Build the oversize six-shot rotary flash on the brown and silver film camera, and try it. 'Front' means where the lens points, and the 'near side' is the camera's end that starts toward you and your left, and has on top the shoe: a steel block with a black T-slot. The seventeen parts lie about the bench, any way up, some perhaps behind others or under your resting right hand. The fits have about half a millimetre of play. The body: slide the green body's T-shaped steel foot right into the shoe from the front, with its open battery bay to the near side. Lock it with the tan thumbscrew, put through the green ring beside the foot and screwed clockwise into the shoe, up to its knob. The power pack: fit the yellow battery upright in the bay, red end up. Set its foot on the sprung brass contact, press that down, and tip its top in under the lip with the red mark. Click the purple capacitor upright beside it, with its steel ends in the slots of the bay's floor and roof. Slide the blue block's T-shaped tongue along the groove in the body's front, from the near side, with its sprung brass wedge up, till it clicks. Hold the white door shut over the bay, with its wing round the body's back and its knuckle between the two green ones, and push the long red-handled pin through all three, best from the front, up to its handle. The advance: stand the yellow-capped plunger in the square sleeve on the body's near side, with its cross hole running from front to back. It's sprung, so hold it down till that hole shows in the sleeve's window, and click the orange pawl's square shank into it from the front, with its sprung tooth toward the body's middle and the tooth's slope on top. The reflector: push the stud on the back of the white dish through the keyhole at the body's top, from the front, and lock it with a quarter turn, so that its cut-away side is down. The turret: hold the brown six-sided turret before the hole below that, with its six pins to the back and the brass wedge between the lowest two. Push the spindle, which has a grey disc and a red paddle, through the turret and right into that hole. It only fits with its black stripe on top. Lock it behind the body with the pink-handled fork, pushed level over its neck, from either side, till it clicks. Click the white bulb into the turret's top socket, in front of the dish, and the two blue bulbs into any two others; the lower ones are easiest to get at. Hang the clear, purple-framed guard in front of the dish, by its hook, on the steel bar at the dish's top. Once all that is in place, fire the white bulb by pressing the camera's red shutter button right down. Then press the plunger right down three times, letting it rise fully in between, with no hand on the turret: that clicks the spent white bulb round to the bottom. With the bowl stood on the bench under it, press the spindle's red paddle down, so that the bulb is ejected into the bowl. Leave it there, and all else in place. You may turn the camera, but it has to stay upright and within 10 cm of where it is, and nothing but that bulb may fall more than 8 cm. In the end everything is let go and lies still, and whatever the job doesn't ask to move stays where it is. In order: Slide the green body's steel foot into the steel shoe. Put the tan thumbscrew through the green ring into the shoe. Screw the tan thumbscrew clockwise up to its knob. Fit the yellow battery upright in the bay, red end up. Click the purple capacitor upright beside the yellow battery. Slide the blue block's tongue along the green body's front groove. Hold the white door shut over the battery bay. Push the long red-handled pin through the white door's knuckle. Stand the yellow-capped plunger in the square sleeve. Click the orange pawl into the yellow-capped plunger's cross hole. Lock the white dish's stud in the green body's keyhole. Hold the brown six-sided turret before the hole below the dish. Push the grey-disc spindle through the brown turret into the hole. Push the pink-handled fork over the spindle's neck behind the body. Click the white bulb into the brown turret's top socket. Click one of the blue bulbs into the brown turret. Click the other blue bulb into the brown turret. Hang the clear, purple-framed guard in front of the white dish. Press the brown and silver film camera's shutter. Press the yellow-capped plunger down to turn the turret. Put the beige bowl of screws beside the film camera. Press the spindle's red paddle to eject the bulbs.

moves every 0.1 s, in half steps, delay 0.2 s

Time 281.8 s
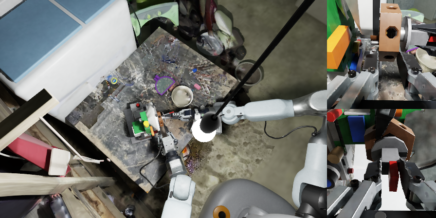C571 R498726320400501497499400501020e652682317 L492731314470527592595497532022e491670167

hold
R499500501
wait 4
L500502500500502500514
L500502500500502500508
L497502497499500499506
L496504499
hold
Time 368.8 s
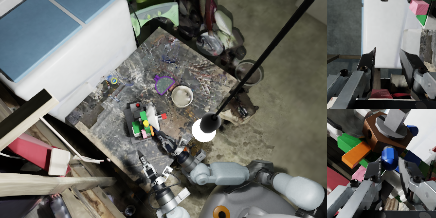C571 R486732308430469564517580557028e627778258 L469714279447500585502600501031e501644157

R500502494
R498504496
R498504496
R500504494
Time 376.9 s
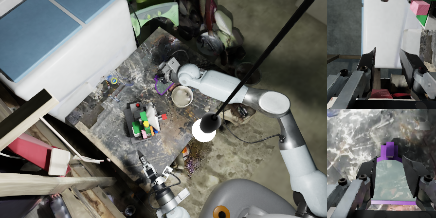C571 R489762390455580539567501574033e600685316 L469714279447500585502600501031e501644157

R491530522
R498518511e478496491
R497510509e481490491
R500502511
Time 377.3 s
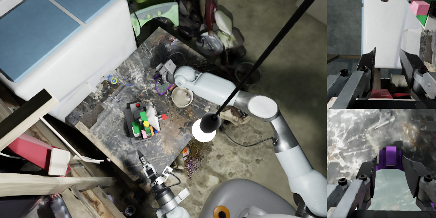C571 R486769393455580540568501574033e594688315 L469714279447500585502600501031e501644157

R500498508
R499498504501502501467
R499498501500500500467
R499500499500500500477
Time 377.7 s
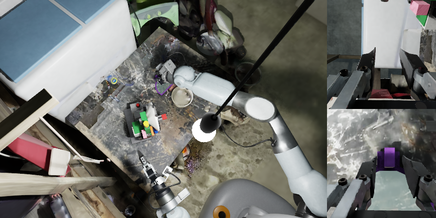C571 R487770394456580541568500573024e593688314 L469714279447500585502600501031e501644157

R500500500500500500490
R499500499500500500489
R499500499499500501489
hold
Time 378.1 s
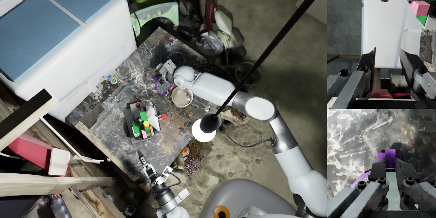C571 R487770394456580541568500573012e593687314 L469714279447500585502600501031e501644157

hold
R499488499
R499476499
R497456500
R499444501
R497462500
R499484501e497484497
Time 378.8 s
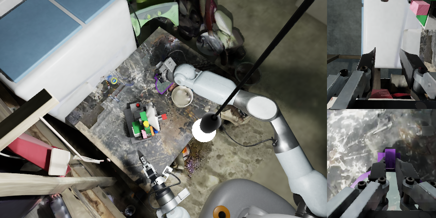C571 R486762394456580541568501573012e593684314 L469714279447500585502600501031e501644157

Re496490496
hold
hold
hold
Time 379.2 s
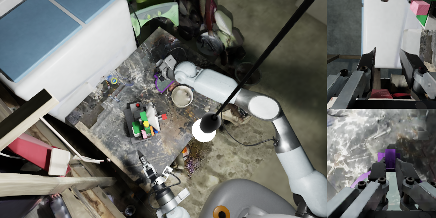C571 R487761394456580540568501573012e594682314 L469714279447500585502600501031e501644157

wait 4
R502458477505492513490
R504414455506486525490
R508396439505482532490
R503404426505478532490
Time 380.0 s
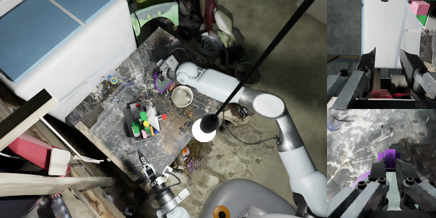C571 R487752392447574541565504576012e603679316 L469714279447500585502600501031e501644157

R505412422505478532490
R506412426507480534490
R505416428507478534490
R505422428505478532490
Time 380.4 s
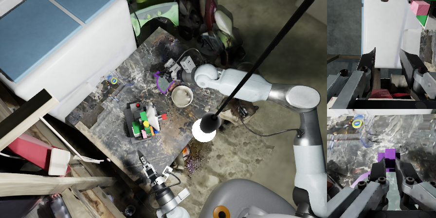C571 R488733380426557536552514584012e627675319 L469714279447500585502600501031e501644157

R508424433505480532490
R508426433507480534490e571540498
R508432433507482534490e564542497
R509440435505482532490
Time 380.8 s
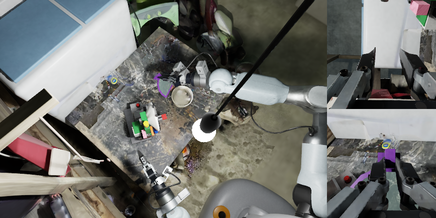C571 R490714365409532526533520592012e644679319 L469714279447500585502600501031e501644157

R509446432505480532490
R511450436507480534490
R511458439508482532490
R511462439507482531490
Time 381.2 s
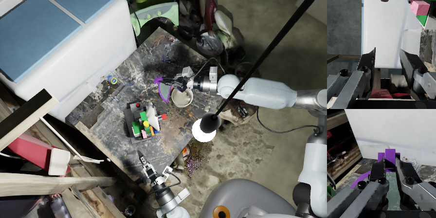C571 R491702352401507513514521597012e652685318 L469714279447500585502600501031e501644157

R511466439505480532490
R511470442507482531490
R509478443507482531490
R511478439507482531490
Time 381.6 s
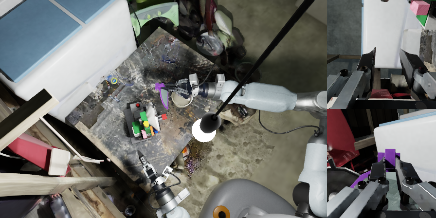C571 R493694342401486501499517598012e653688318 L469714279447500585502600501031e501644157

R509488443507482531490e476528508
R508490447507482531490e471534508
R503502473503490517490
R501504479502494516490
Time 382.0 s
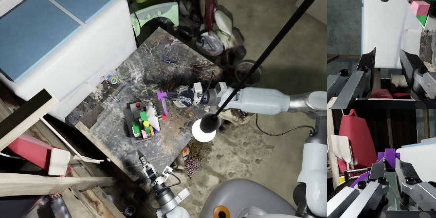C571 R495689328408463486481509598012e649691319 L469714279447500585502600501031e501644157

R503496473503492520490
R499506466505490515490
R499504483502494510490e486530503
R494504492500498506490e489532500
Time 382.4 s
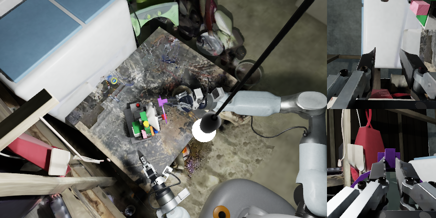C571 R496689322415452479474504596012e644696320 L469714279447500585502600501031e501644157

R489504495499498504490
R487504493502498504490
R489504495
R490504493500498503490e490528499
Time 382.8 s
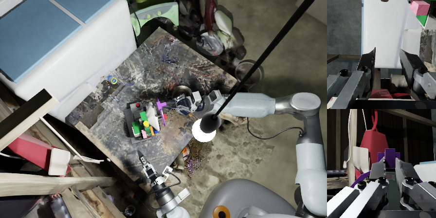C571 R494689320417449477472503596012e641699321 L469714279447500585502600501031e501644157

R488504492499498504490e490536499
R491504497
R496504502
R500502503
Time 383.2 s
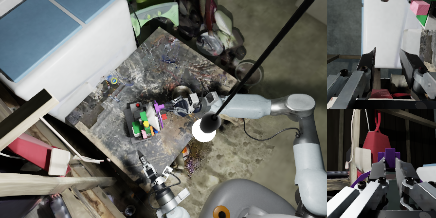C571 R492690318418448476471502596012e639703321 L469714279447500585502600501031e501644157

R502502504
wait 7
R496506499504500501490
R493510496506500503490
R491512495506498503490
R496508496e497520497
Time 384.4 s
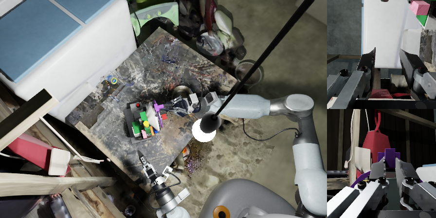C571 R492690318419447475471500596012e638704321 L469714279447500585502600501031e501644157

R497504500e503518497
hold
hold
hold
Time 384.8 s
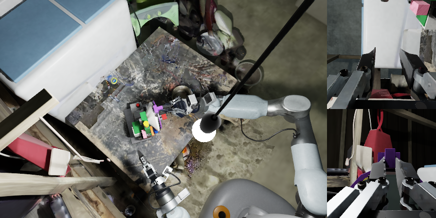C571 R491691318419447474470498595012e637706320 L469714279447500585502600501031e501644157

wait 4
R500506500
R500512500
R500510500
R500510500e507526496
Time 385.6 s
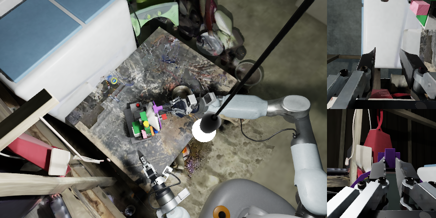C571 R491693318419447474470498595012e637708320 L469714279447500585502600501031e501644157

R503512500e507532493
R502510504
R500508503
R500510500
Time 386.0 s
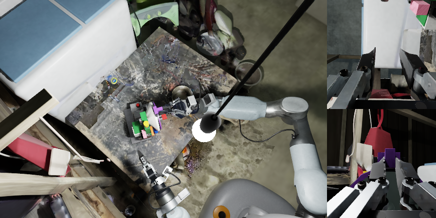C571 R491695318419447474470498595012e637711319 L469714279447500585502600501031e501644157

R500510500e505526494
R500510500e507524493
R501508501
R500508500
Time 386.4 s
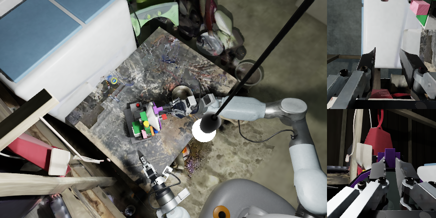C571 R491695318420447474470498595012e637713319 L469714279447500585502600501031e501644157

R499508499
R499508499
R500508500
R500508500
R499508499
R499508499
R500508500
R500508500
R499508499
R499508499
R500508500500500497515
R500508500500500497515
R499508499499500499513
R500504497500500500505
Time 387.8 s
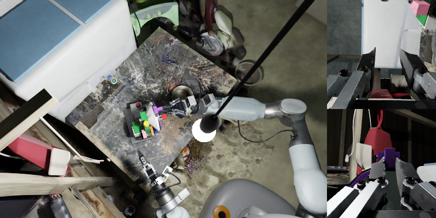C571 R491696318419447474471498596020e638714319 L469714279447500585502600501031e501644157

R501502496
R501502499
hold
hold
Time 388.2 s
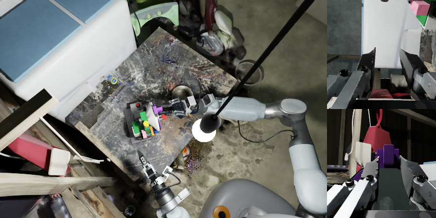C571 R491696318419447474471498596025e639714319 L469714279447500585502600501031e501644157

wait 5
R521512506
R544524514
R546532521502502486500
R536530520505502474500e563484491
R529520519509502470475e563476491
R520518519509502467475
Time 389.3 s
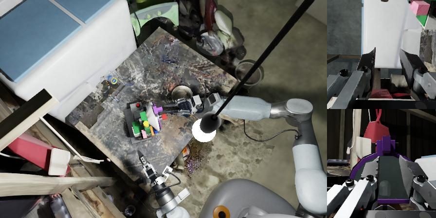C571 R499703321414456474471499596025e646711318 L469714279447500585502600501031e501644157

R510520518510502466483
R503518517509502467500
R492524517509502467500
R482528519510502466500
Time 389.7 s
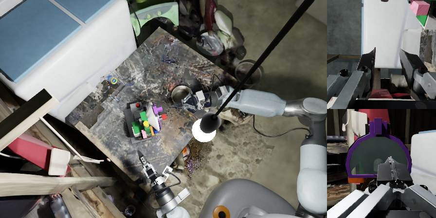C571 R501709326406480473473500596000e655706317 L469714279447500585502600501031e501644157

R474532522510502466500
R468534528509502467500
R457538528509502467500
R451542528510504466500
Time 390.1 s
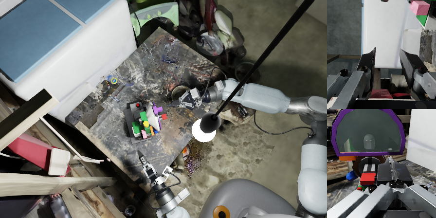C571 R496717330404507473473501596000e653704317 L469714279447500585502600501031e501644157

R469520518506502481500
R468518517504502484500
R457538525506502476500
R457530517506502479500e438510508
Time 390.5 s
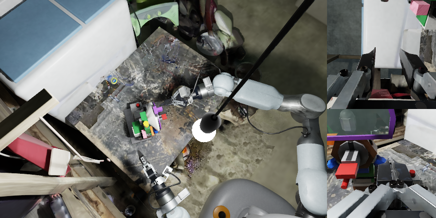C571 R488726334407529476475501597000e642704320 L469714279447500585502600501031e501644157

R455526521505502480500e438508505
R448534523505502480500
R444536522505502480500
R447536522505502480500
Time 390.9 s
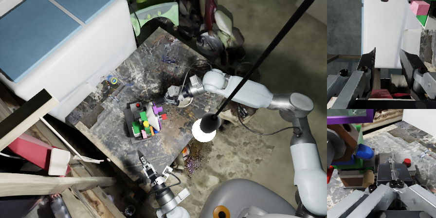C571 R478734337413544478476501597000e629704321 L469714279447500585502600501031e501644157

R446538526505504480500
R453532521505504483500
R461528518505502486500
R468524519504502487500
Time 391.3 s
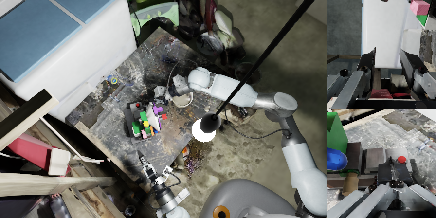C571 R469741339419555480477501597000e615703320 L469714279447500585502600501031e501644157

R474522516502502489500
R482514513501502493500
R486512512
R489512509501502496500
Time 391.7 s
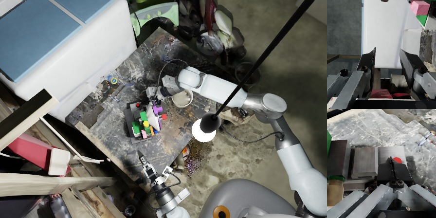C571 R464746342423561481477501597000e605701318 L469714279447500585502600501031e501644157

R489512506e480482495
R490508505501502496500e481482496
R493510510504502496500
R490508507
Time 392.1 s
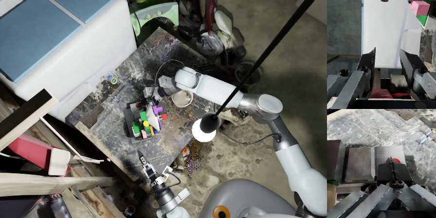C571 R462749342424563482478501597000e601700317 L469714279447500585502600501031e501644157

R492510506501500496500
R495506506
R497498506
R499496504
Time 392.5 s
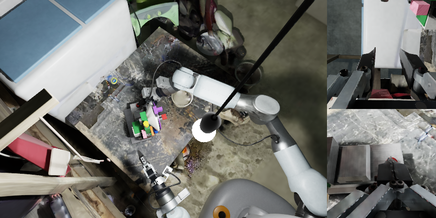C571 R461751343426565482477501597000e598699316 L469714279447500585502600501031e501644157

R500496503
R500496503
R500496503
R499496501
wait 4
R501504501
R501512501
R501516501
R501520501501500501500
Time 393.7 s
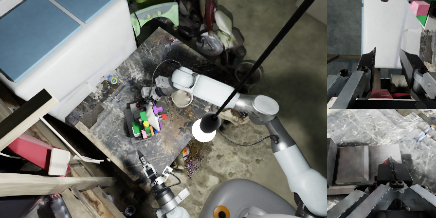C571 R460751343426565483478500598000e598699316 L469714279447500585502600501031e501644157

R500518503
R501512499
R503510497
R503510497
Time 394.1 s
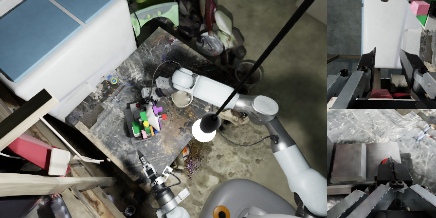C571 R460752344425564483478499598000e598700316 L469714279447500585502600501031e501644157

R503510497
R503510497
R503510497
R503510497
R503510497
R501508499
R503508500
R503508500
R503508500
R503508500
R503508500
R501508499
R501508499
R503508500
R503492500
R501476499
R503464500
R497454500
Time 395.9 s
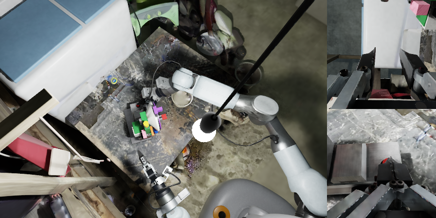C571 R461752344426565483478500598000e598700316 L469714279447500585502600501031e501644157

R496464502
R496476502
R496484502
R496484502
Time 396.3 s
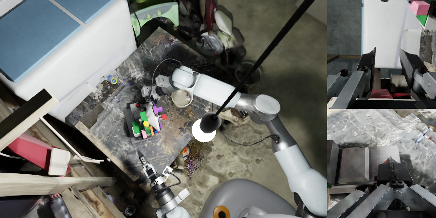C571 R461749344426565483478500598000e598698316 L469714279447500585502600501031e501644157

R496484502
R496484502
R496484502
R496484502
R496482502
R497484503
R497490503
R499492501
R497492500
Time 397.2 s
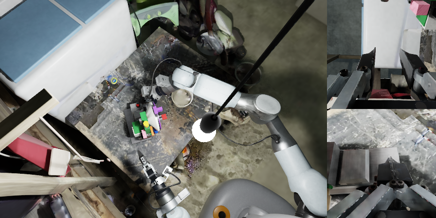C571 R461748344426565483478500598000e598698316 L469714279447500585502600501031e501644157

R497492500
R499492501
R499492501
R497492500
R497492500
R497492500
R497492500
R497492500
R499494501
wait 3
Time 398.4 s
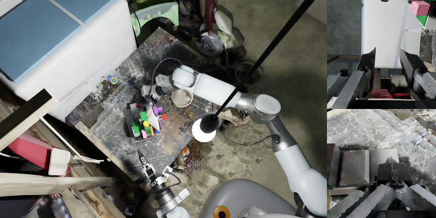C571 R461747344426565483478500598000e598698316 L469714279447500585502600501031e503642156

L502456513493498490469
L502410524485496483469
L507370539487496479478
L501386542482496472500
L503402547484500471500
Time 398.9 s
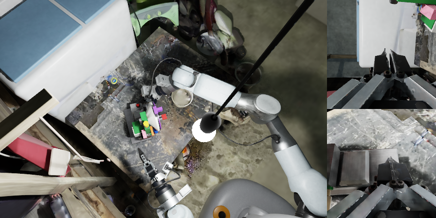C571 R461747344426565483478500598000e598698316 L470703283446516582515598490000e510633152

L503410549485500472500
L504442548485502469500
L510452551488504469500
L509478546486506468500
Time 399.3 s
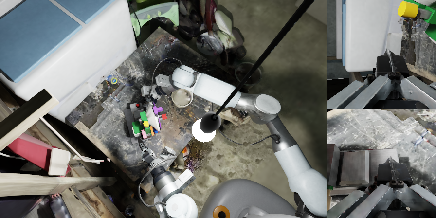C571 R461747344426565483478500598000e598698316 L472689292453540579537590476000e519625150

L514490549488510466500e476522535
L511510541491510469500e463534531
L510516534494508475500
L509522525494508480500
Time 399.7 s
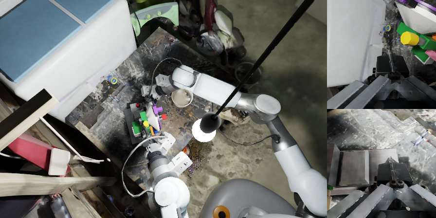C571 R461747344426565483478500598000e598698316 L476690301472558576556575464000e518627157

L506510517497506489500
L499510510e476522505
L502514507498502496500e475524501
L503520506498502493500
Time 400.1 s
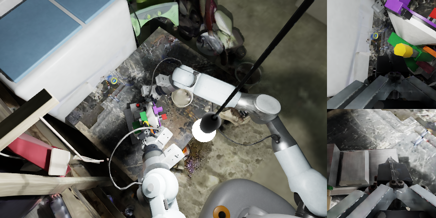C571 R461747344425565483478500598000e598698316 L477692304478562576559570460000e514631160

L500514506
L502512504500502497500
L504514504
L502514504498502496500e482520502
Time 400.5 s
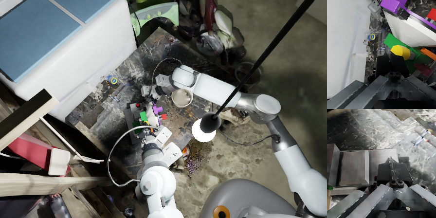C571 R461747344425565483478500598000e598698316 L478696305481563575561568459000e511634161

L502510504e480522501
L499504501
hold
hold
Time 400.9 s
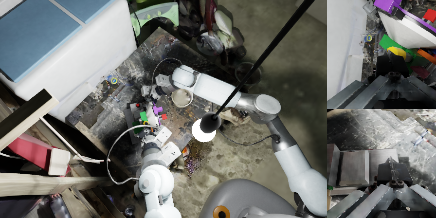C571 R461747344425565483478500598000e598698316 L478698306483564575562566458000e509636161

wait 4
L500514500
L500526500
L503532500
L501530499
